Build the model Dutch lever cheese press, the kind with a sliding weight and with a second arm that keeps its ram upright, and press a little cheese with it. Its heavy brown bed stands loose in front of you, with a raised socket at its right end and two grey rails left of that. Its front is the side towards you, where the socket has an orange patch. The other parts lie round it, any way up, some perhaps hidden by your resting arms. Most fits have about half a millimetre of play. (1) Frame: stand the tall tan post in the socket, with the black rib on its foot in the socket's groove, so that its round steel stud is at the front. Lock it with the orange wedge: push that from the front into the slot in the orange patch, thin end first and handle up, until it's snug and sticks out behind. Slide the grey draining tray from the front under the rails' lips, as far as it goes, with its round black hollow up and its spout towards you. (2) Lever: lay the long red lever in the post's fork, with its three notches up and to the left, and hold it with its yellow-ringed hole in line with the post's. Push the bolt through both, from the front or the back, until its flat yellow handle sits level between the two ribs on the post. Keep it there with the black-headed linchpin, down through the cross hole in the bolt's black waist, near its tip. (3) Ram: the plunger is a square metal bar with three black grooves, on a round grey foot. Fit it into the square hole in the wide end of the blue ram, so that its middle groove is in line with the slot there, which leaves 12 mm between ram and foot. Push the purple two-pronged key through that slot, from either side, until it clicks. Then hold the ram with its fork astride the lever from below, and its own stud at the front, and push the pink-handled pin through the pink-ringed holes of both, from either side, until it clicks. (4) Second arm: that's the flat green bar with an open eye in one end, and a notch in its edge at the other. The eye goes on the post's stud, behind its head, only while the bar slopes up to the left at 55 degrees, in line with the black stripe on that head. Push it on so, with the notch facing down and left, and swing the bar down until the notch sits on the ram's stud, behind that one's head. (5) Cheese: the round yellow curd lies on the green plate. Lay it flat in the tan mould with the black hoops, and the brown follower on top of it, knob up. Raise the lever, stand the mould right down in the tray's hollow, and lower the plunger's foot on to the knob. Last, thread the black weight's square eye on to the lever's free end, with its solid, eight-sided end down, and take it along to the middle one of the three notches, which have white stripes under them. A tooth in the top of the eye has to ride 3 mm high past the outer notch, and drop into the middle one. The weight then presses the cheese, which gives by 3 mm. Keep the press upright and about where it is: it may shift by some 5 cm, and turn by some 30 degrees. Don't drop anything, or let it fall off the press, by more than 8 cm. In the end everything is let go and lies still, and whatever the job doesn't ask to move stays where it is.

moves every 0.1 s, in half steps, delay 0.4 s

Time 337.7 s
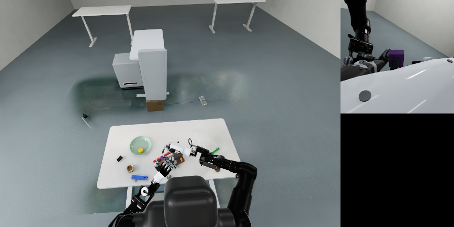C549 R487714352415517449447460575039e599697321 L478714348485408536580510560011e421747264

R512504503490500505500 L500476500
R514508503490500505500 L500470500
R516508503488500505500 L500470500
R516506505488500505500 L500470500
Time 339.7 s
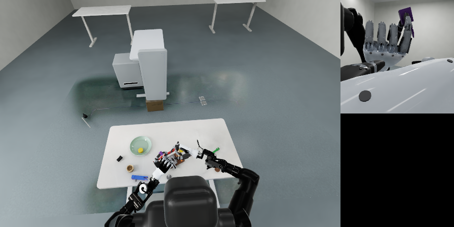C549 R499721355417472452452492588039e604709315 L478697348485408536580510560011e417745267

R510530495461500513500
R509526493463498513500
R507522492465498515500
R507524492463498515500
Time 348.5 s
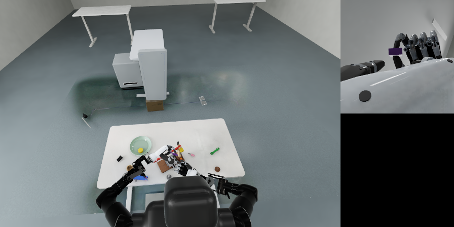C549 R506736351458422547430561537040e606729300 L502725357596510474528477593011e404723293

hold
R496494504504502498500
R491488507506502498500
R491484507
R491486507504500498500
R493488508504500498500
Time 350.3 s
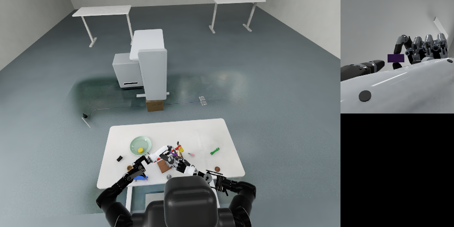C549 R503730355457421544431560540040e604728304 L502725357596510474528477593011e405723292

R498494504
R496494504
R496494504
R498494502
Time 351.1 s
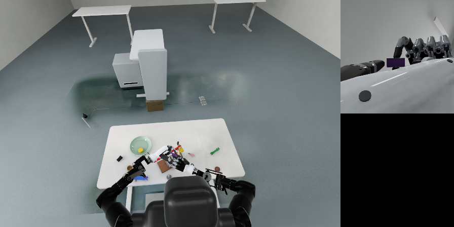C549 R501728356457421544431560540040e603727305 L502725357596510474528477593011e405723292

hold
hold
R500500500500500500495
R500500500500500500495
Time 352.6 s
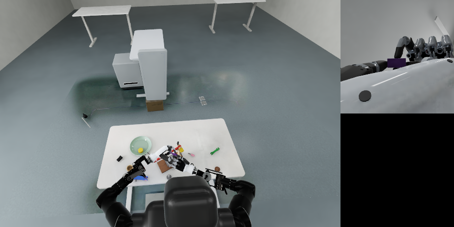C549 R501727356457421543431560541022e603727305 L502726357596510474528477593011e405723292

hold
hold
L500500500498500500514
hold
hold
L500500500500500502493
L500500500500500502492
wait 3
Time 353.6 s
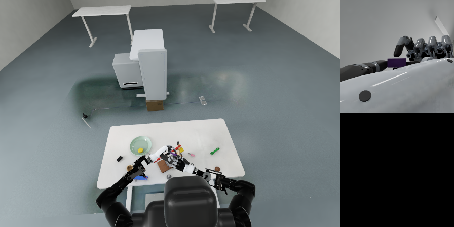C549 R501727356457421543431560541022e603727305 L502726357596510474528478593015e405723292

hold
L500500500500500500510
L500500500500500500510
hold
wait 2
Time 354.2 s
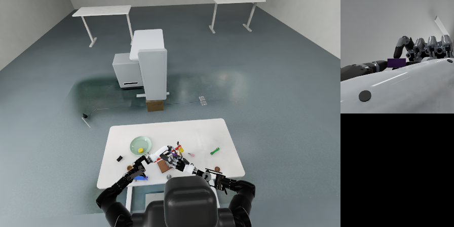C549 R501727356457421543431560541022e603727305 L502726357596510474528478593012e404723293

hold
L500500500500500500516
L500500500500500500516
L500500500500500500509
hold
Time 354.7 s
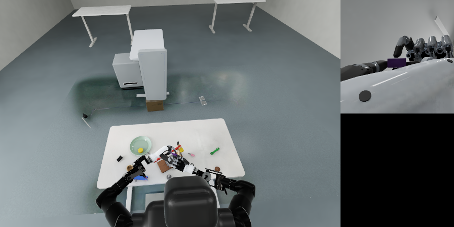C549 R501727356457421543431560541022e603727305 L502726357596510474528478593014e404723293

hold
hold
hold
L498500500
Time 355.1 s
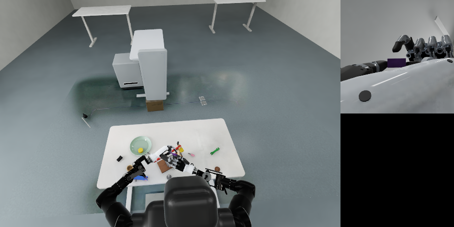C549 R501727356457421543431560541022e603727305 L502726357596510474528478593027e404723293

L494500502
L488498503
L483498507
L481500507
L484500505
L486500505
L488500505
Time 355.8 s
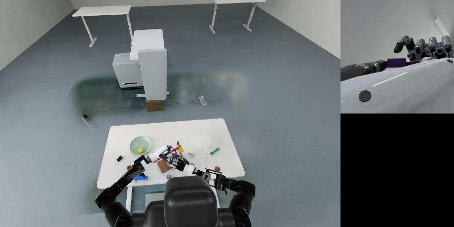C549 R501727356457421543431560541022e603727305 L501725357596510473528478593027e404723292

L490500503
L492500503
L490500503
L490500503
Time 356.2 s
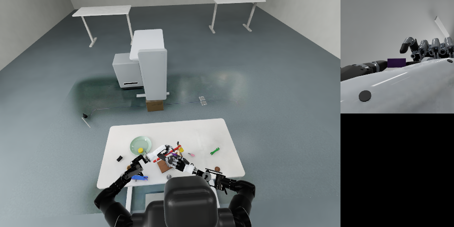C549 R501727356457421543431560541022e603727305 L498725358596510473528478593027e403722292

L490500503
L490500503
L490500503
L490500503
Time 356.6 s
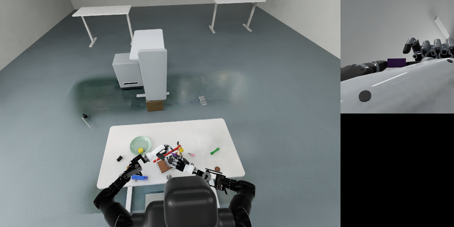C549 R501727356457421543431560541022e603727305 L496725359596510473528478593027e402721291

L490500503
L490500503
L492500503
L492500503
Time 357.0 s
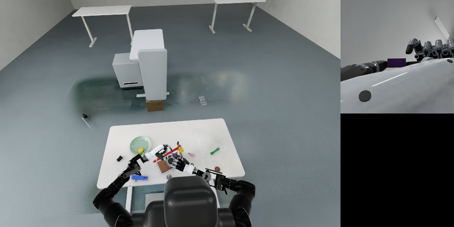C549 R501727356457421543431560541022e603727305 L495725359596510473528478593027e402721291

L494500504
hold
hold
hold
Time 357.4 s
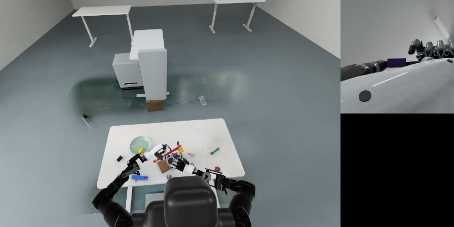C549 R501727356457421543431560541022e603727305 L493725359596510473528478593027e401720291

L462514525498488504500e491496489
L364548578493460519500e468482466
L242580619485428535500e448462438
L312560574490450525500e463472455
L284550550490446529500e464464451
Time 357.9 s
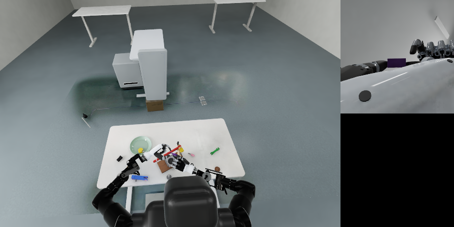C549 R501727356457421543431560541022e603727305 L492725361596510475527478594027e400720290

L232536542489436533500e462454443
L258528524490444531500e470456452
L398514500493478514500e488480479
L478506496
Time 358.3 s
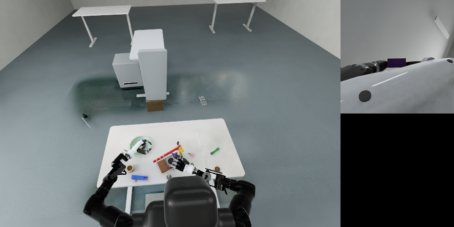C549 R501727356457421543431560541022e603727305 L454735378596527510494486599027e393714282

L500504498
hold
hold
hold
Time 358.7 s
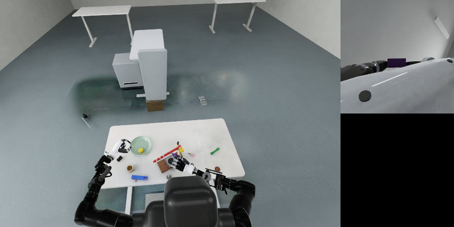C549 R501727356457421543431560541022e603727305 L420739383584542534468488594027e389708275

R503520490484500503490
R505538482467498508490
R506548474461498507490
R508546475463498507490
R508546473463496509490
R508548475463498509490
R508546475463498509490
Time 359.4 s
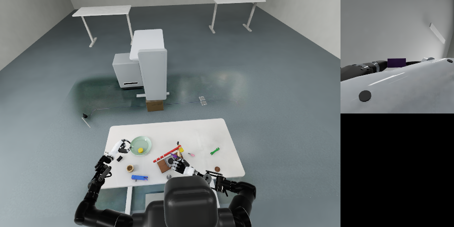C549 R502732354459427554429563531022e604728303 L420739383584542534468488594027e389708275

R506546474461496507490
R508546475461496507490
R508546475463498509490
R508548475463498509490
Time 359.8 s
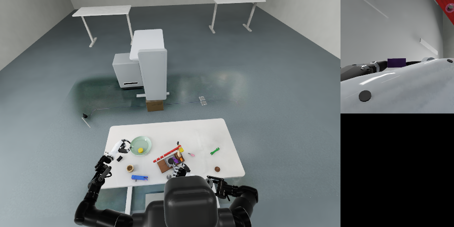C549 R504740350463441572424564513022e606730298 L420739383584542534468488594027e389708275

R506546474463498507490
R508544475463498507490
R506544474463498509490
R508546475463498509490
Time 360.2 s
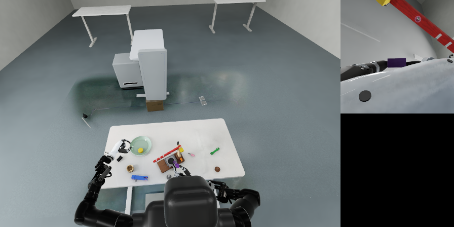C549 R506749345464461585420560494022e608731295 L420739383584542534468488594027e389708275

R508546475461496507490
R508548477463496507490
R508546477463498507490
R508548475463498507490
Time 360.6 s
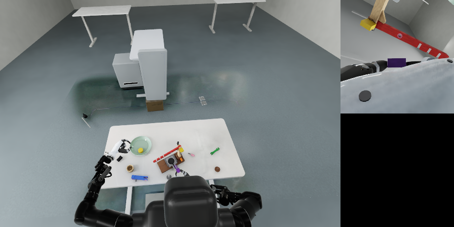C549 R507758341465483592417551478022e609732292 L420739383584542534468488594027e389708275

R508544477463498509490
R510546477463498509490
R510546477463498507490
R505528486480500503490
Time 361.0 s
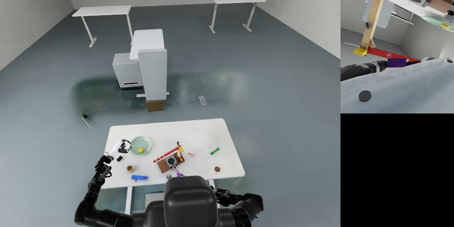C549 R508766337463504593415539465022e610732289 L420739383584542534468488594027e389708275

R503522488484500505490
R503528486477498506490
R505528484478498504490
R503514492488500503490
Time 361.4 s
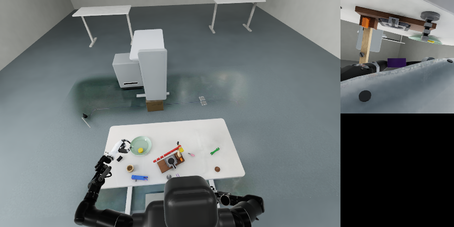C549 R510775333461527588414522455022e611732288 L420739383584542534468488594027e389708275

R501512492490500503490
R501514490488498503490
R501514490488498503490
R500512494490500503490e497508488
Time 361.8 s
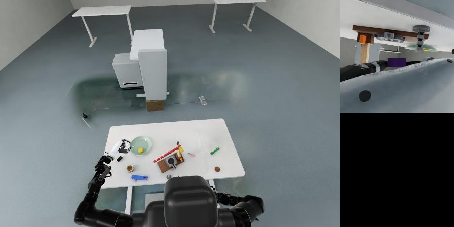C549 R511780331459537584413513452022e611733287 L420739383584542534468488594027e389708275

R500512494490500503490e497510488
R501514490488500503490
R499512492490500503490
R498506496
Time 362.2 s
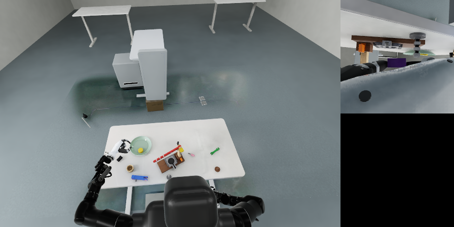C549 R512783330458543580413508450022e611733287 L420739383584542534468488594027e389708275

hold
hold
hold
L511520493496504506500e500500502
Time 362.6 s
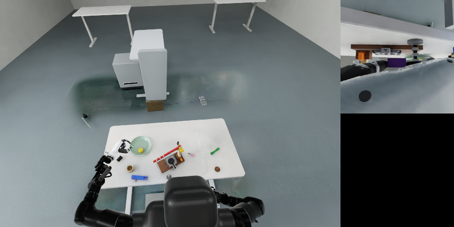C549 R512785329457548577413503450022e610734285 L420739383584542534468488594028e389708275

L540570473480512521500e502500506
L566624445465524540500e503498514
L577654413456534557500e504498520
L558654394459538569500e506498523
L534634388468540576500e506496525
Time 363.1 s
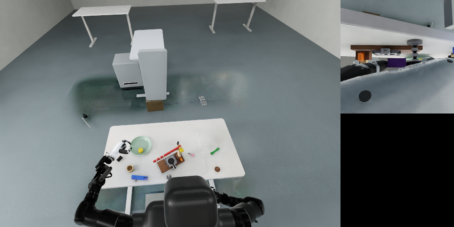C549 R512785329457548577413502450022e610734285 L421744381583547530471491595028e389708275

L510602398478540575500e506494525
L496562423489538565500e506494523
L491532453498530550500e505496518
L496510480502518528500e503498512
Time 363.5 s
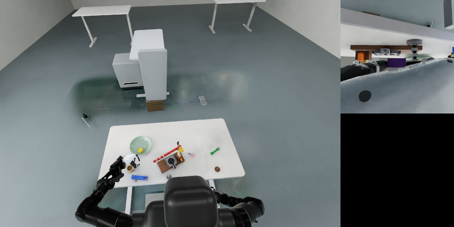C549 R512785328457548577413502450022e610734285 L432774364561580497490511599028e389708278

L500500496501506510500e502498506
hold
hold
hold
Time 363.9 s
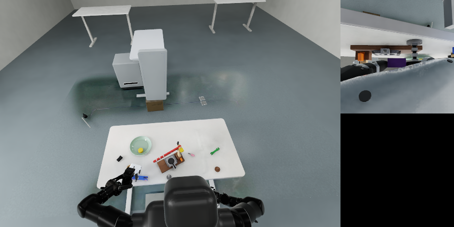C549 R512785328457548577413502450022e610734285 L431792345510597477508522597028e391707282

hold
L502498500500502500523
L502498500500502500523
L500510498500500500511
L500522496
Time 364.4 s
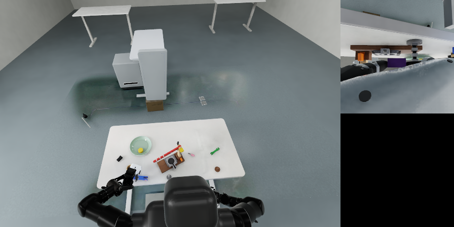C549 R512785328457548577413502450022e610734285 L430793344507597477509522597028e391707283

L503526492
L503524492
L500514496
L500514496
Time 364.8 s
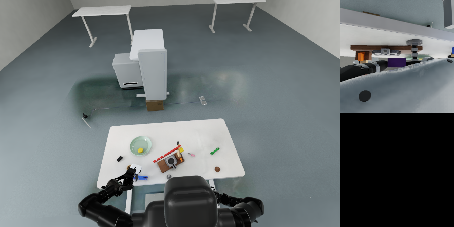C549 R512785328457548577413502450022e610734285 L431793344507597477509522597047e391707283

L500516496
L500514496500500500493
L502506498500500500493
L500504498500500500488
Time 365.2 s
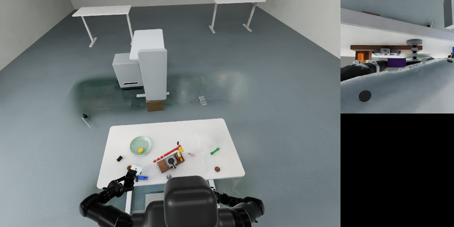C549 R512785328457548577413502450022e610734285 L431797343507597477509522597047e392709283

L500504498500500500490
L500504498500500500492
L500502500500500500495e501510490
L498502500500500500471e501510490
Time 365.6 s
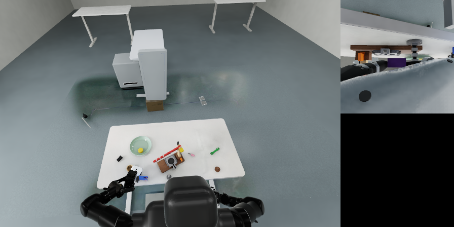C549 R512785328457548577413502450022e610734285 L431799343507597477509522597043e392711283

L500506494498500500473
L500504494498500500478
L500504494498500500478
L500504494498500500478
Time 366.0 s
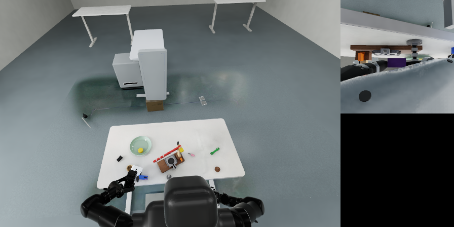C549 R512785328457548577413502450022e610734285 L431799344507597478509521597029e392711283

L500492494
L500480494
L496482500
L496478506
L498472504
L498466506
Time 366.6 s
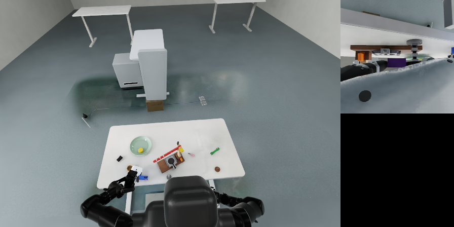C549 R512785328457548577413502450022e610734285 L432798342507597477509522597027e392711282

L496476506
L496488506
L498494506
L498496506
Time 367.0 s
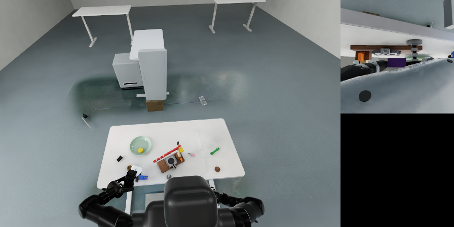C549 R512785328457548577413502450022e610734285 L432794342507597476509523597027e391709281

L498496506
L498496504
L500498502
hold
hold
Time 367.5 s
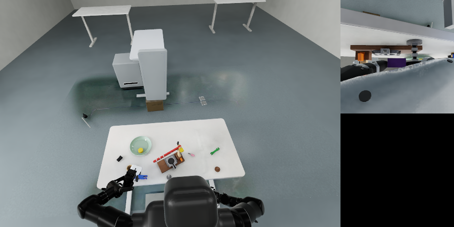C549 R512785328457548577413502450022e610734285 L432793342507597477509522597027e391708281

hold
R490506497 L506492500500500494490
R480512495 L512482501503498490490
R474514494 L510480499503496490490
R474514494 L510482499503496490490
R474514494 L512480499503496490490
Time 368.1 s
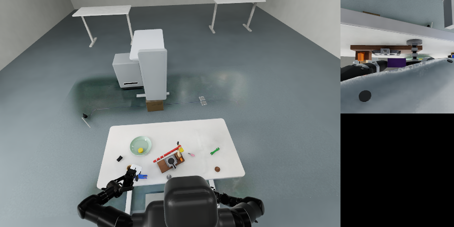C549 R512786328457548576413502450022e610735285 L432792343508597477510522597027e390708281

R482510495 L508486499500498494490
R482508501 L508490499501498492490
R478512504 L516488501503496486490
R474512504 L518486499503496484490
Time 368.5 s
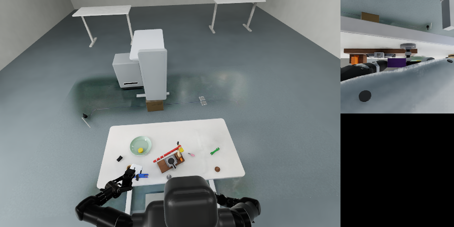C549 R508788327457548576413502450022e607738285 L434788343514597479509520598027e389706280

R471510506 L518488497503496486490
R475508506 L514490499503496488490
R486502505e486512493 L518488499503496484490
R496500504e495508490 L520486499503494482490
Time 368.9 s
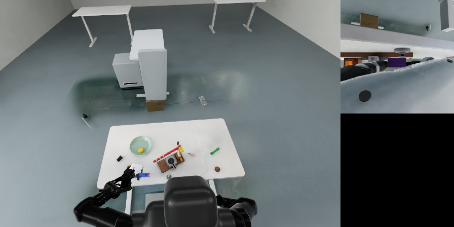C549 R503791327457549576413502450022e603741286 L437785343523595481508517598027e389705278

L522486498503494482490
L520490497503496484490
L520490497503494484490
L522488500503494482490
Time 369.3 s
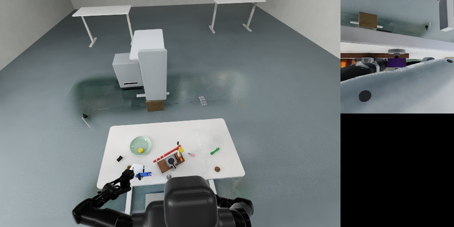C549 R500792328457548576413502450022e600743286 L441782344534593485507514599027e388705276

L524488498503494480490
L518492497503494484490
L518492497503496484490
L524490500505496480490
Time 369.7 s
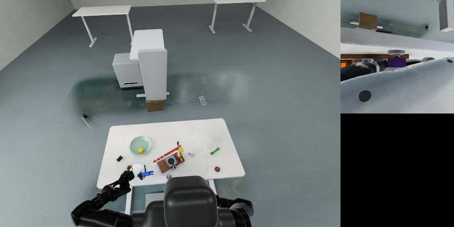C549 R500793328457548576413502450022e599744285 L446779344546588489505510599027e387705274

L524490500503494480490
L520494497501494484490
L522492500503494484490
L526490498503494480490
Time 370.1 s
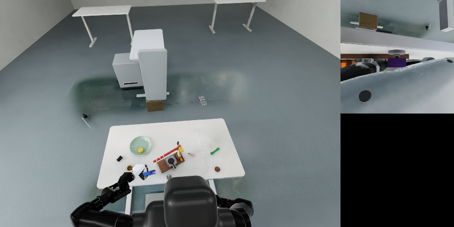C549 R500793328457548576413502450022e599744285 L451777344557582494502506600027e387706272

L530490498504496478490
L522494498503496484490
L520494499503494484490
L526492500503494480490
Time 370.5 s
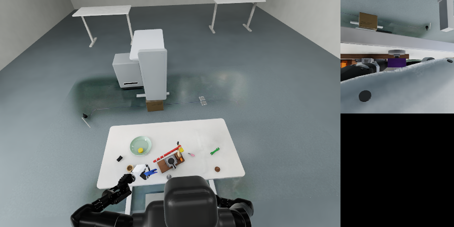C549 R500793328457548576413502450022e599744285 L455775344567575498499503600027e387707270

L530492498504494478490
Re499504490 L520496499503496484490
Re499504488 L520496499503496484490
R498502496 L524492502503494480490
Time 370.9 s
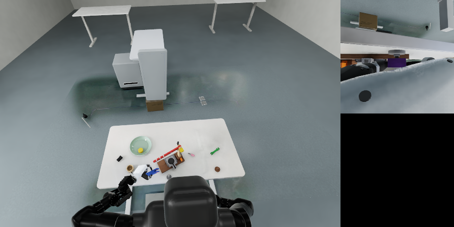C549 R500793328457548576413502450022e599744285 L460773344575566503496501600027e388710269

L530492498504494478490
L520494499503494484490
L520496499503494484490
L526494502503494480490
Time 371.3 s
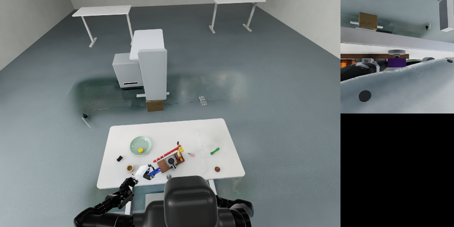C549 R500793328457548576413502450022e599744284 L464771344583555507492498600027e389714268

L530494500504494478490
L520494499503496484490
L520496499503494484490
L524494502503492480490
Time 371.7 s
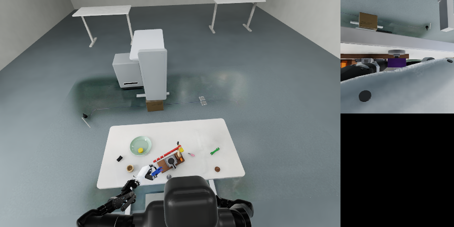C549 R500793328457548577413502450022e599744284 L469769344589544512488497599027e391718266

L530494500504494478490
L522496500503496484490e524534480
L520498499503496484490e528536476
L526502496501494482490
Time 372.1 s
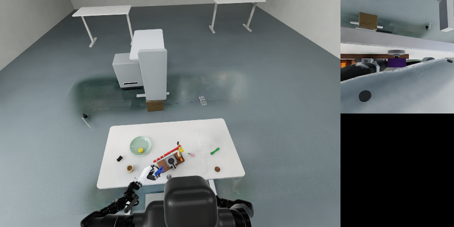C549 R499793328457548576413502450022e599744284 L473767344593533517484495599027e394723265

L526500498501494480490
L522496500503496482490
L520498501503496486490
L518498501503494486490e534530480
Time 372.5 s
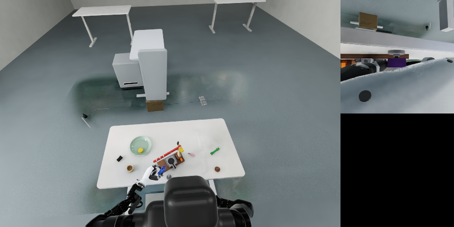C549 R499793328457548576413502450022e599744284 L478766345596521521480495598027e399730261

L518500501501494486490e536530477
L520504496499496486490
L516500497501498488490
L512500501503498490490
